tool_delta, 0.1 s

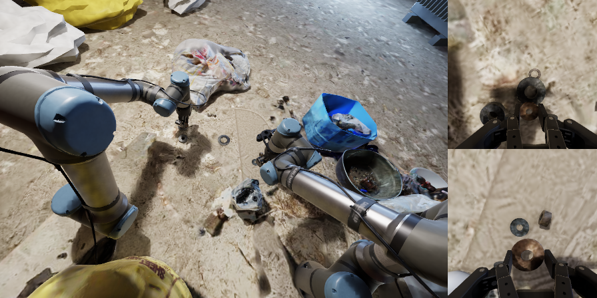R 291 794 369, 0 100 0, 88 0 47, 55. L -140 802 593, -5 100 3, 40 -1 92, 32. Camera 850, 9 87 48, 99 -10 0

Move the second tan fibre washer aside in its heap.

R500500500500500500490 L526470507500497506490
